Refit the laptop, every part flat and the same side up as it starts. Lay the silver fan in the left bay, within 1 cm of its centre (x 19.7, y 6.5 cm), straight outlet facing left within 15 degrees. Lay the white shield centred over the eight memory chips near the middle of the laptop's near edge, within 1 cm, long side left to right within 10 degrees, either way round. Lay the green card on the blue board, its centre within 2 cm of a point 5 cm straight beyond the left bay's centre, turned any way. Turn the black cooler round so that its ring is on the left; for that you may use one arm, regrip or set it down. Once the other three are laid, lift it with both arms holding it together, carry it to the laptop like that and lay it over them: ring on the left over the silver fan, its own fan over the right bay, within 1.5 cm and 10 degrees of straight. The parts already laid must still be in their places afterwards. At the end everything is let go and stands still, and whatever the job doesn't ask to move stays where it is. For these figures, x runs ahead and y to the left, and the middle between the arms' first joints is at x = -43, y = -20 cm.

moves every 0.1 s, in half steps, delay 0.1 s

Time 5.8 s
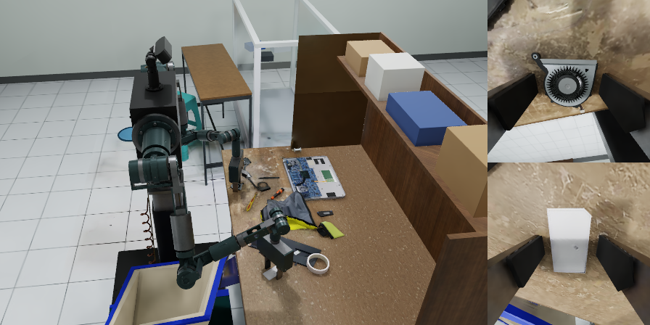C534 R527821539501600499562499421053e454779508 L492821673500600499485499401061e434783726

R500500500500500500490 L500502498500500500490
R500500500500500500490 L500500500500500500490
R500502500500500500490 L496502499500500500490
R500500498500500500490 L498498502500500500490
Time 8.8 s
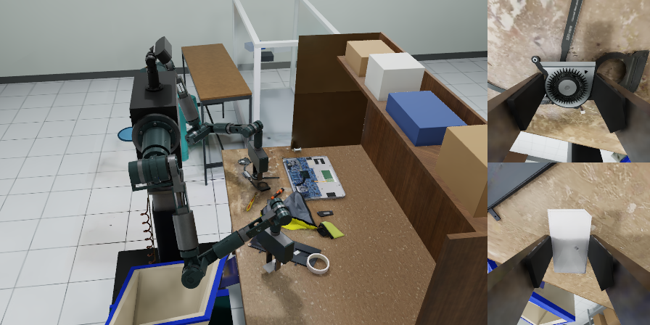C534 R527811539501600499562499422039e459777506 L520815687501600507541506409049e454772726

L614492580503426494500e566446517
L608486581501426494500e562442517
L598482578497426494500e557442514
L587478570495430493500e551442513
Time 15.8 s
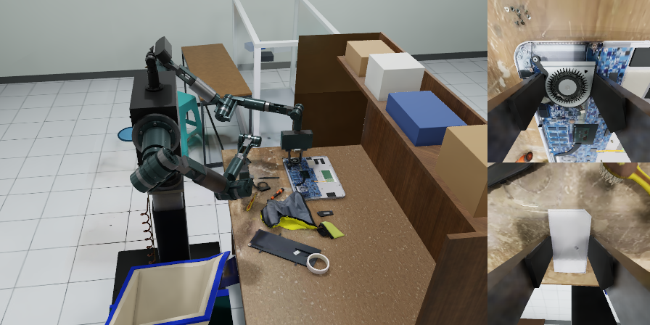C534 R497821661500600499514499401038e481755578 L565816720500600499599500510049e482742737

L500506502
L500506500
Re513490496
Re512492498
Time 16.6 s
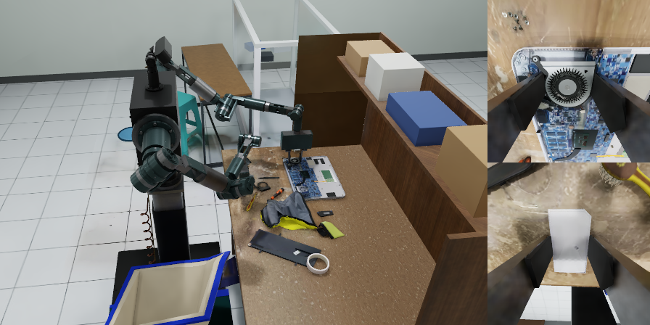C534 R498821661501600499514499401038e483753578 L565817721500600500599500511049e482741738

hold
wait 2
L500502500
L500504500
R500500500500500500514 L500502500500502500514
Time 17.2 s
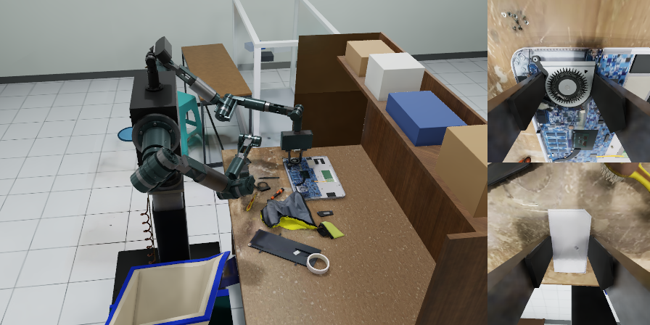C534 R497821661500600499514499401038e483753578 L565817721500600500599500511049e482741738

R500500500500500500512 L500500500500502500509
hold
hold
hold
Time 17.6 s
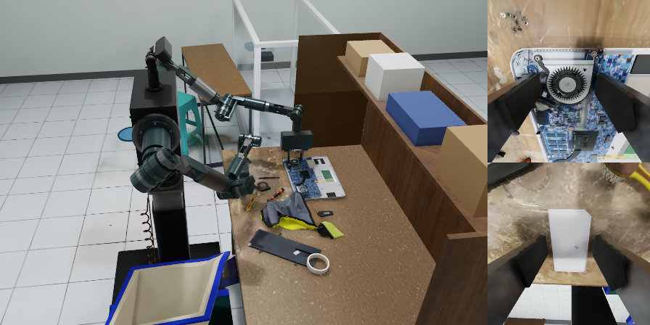C534 R497821661500600499514499401051e483753578 L565817721500600500599500511058e482741738

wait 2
R500492500 L500492500
R500482500 L500484500
R502478500500500500495 L500478500
R502476502500500500495 L500474500
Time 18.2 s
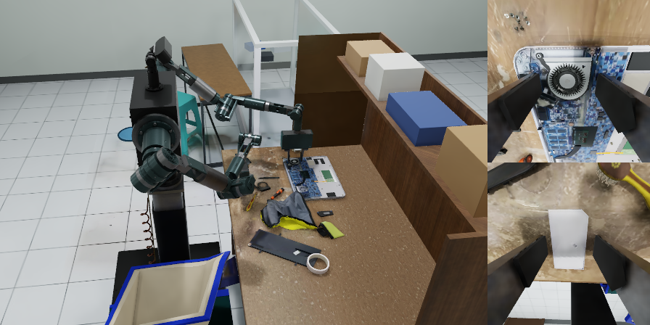C534 R497819661500600499514499401049e484753577 L565815721500600500600500510058e482741738

R500486502500500500490 L502486500
R500494500502500500490e508494497 L502496500
R500498500500500500494e509494495
hold
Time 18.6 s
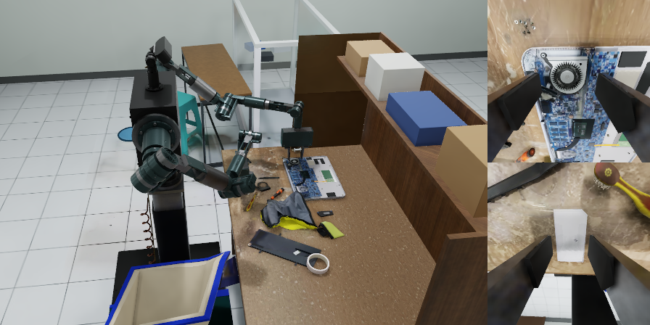C534 R497816661500600499514500401038e485752577 L565813721500600500600500509058e482741739

hold
hold
hold
R505498495502500502500e503504492
R517488478503496506500e507510479
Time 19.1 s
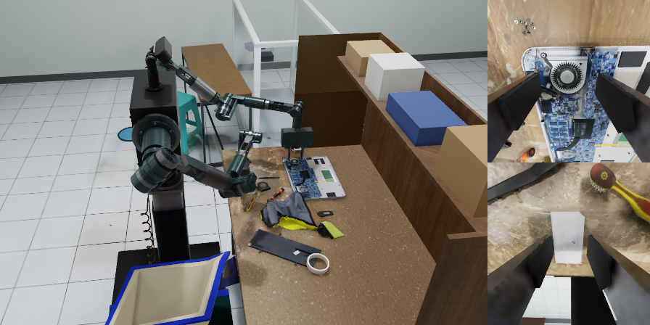C534 R498816661500600499514499401037e485752576 L565813721500600500600500509058e482741739

R534476458505490509500e509518463
R551468436507488511500e513524447
R568458414509486509500e515526431
R583450392511484508500e515528419
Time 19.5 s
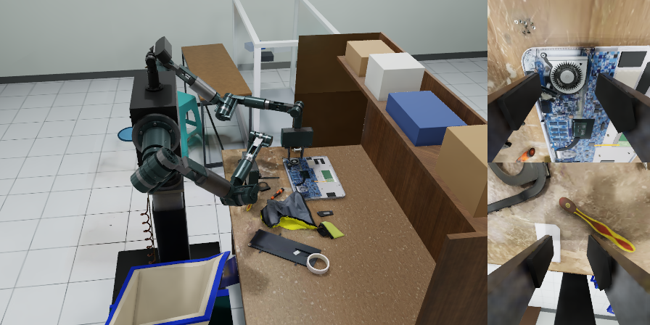C534 R506810650493600503522504403037e488755568 L565813721500600500600500509058e482741739

R593446369512484504500e514526411
R595444353510486497500e510524409
R585446350507486495500e508518412
R570448356505486493500e505512420
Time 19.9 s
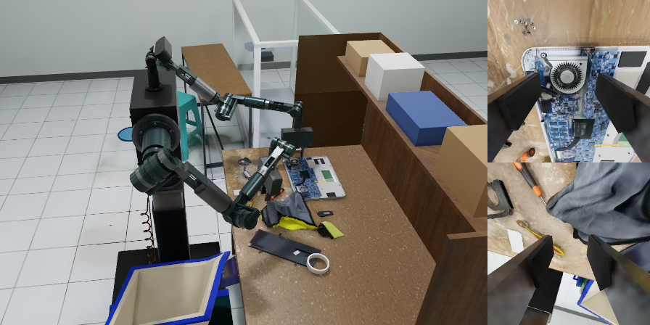C534 R527796618491599510537512408037e490761548 L565813721500600500600500509058e482741739

R556456370503490490500e502508428
R538466398501494492500e500504443
R520480440499496494500e500502468
R509494477e500500488
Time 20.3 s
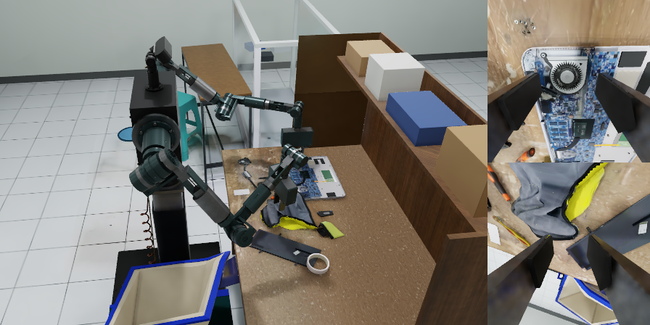C534 R536789597496599511542511410037e491762536 L565813721500600500600500509058e482741739

hold
hold
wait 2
R510518485500496498500e496504483
R536560442499490494500e482512441
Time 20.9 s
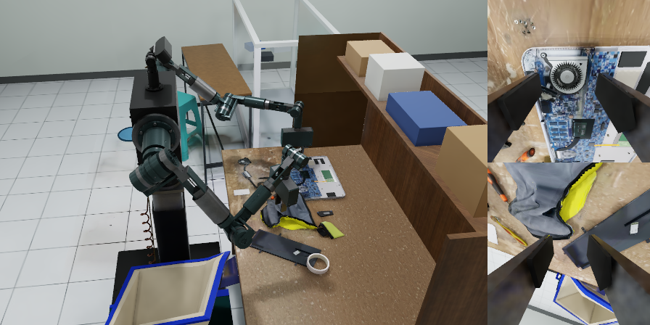C534 R537789595497599511544511411037e490762533 L565813721500600500600500509058e482741739

R558602389496486487500e466516396
R560618353492482483500e455514375
R549602351490482485500e455504385
R529566391491488491500e468498423
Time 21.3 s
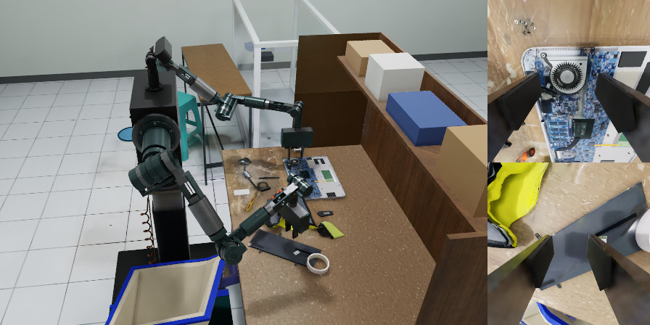C534 R548809572507599508556503417037e484765515 L565813721500600500600500509058e482741739

R510526455496496497500e488498470
R499506492
hold
hold
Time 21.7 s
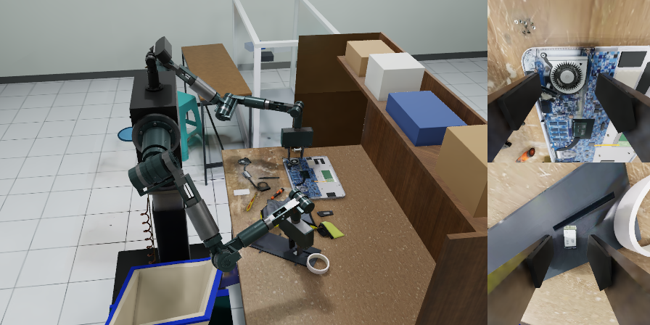C534 R550815562509599505558499419037e480765507 L565813721500600500600500509058e482741738

hold
L497500494500504500500e496506501
L487500476502516500500e492516497
L474498452504532499500e487526494
L456500425506548501500e479538489
L436500406506560503500e476542485
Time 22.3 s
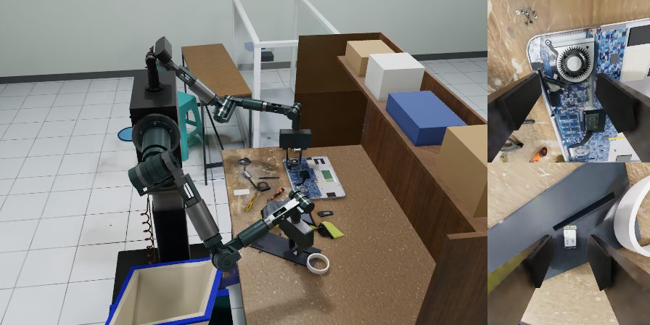C534 R550815562509599505558499419037e480765507 L560812712501600503599500488058e479746737

L416498388504568503500e470550482
L399496381504574503500e464552481
L378494374501580504500e461554478
L367490381499578504500e459552478
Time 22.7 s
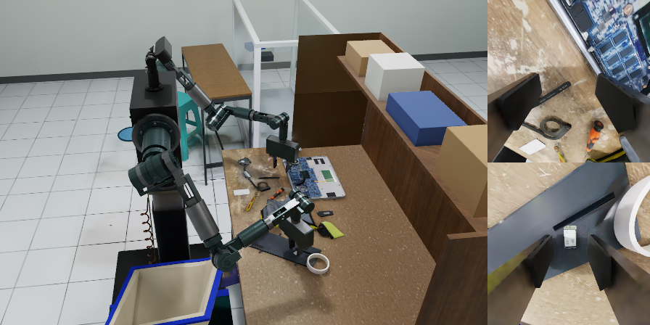C534 R550815562509599505558499419037e480765507 L542811691501600505582502443058e473755734

L358484388497578504500e457550478
L362480404494572503500e457544478
L369476422494564503500e458540480
L387478440494552503500e466530483
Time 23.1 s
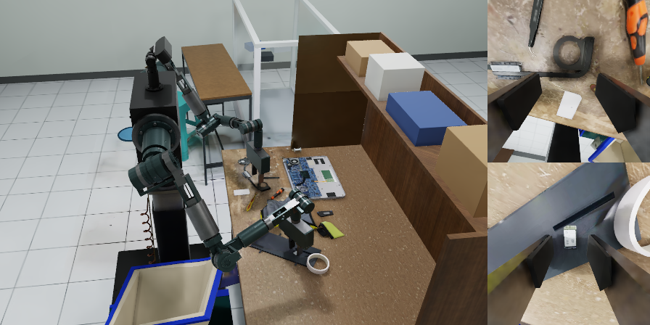C534 R550815562509599505558499419037e480765507 L513806669501600502538502408058e465764730

L417482458494538501500e473522488
L450490479496522501500e485514494
L481496491498508502500e494504497
L496498497
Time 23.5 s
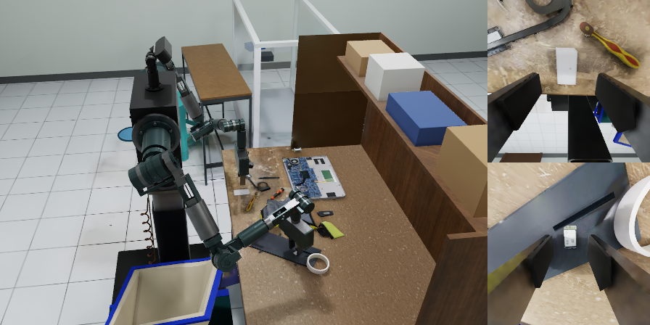C534 R550815562509599505558499419037e480765507 L498803661500600499515499401058e460769727

hold
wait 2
L502534500e484514502
L501600504500498500500e449536505
L495612507e443540506
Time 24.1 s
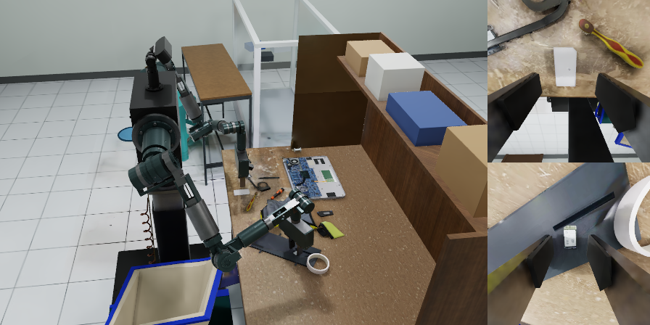C534 R550815562509599505558499419037e480765507 L498809660500600498514498401058e458770727

L491556507e471520504
L495512503
hold
hold
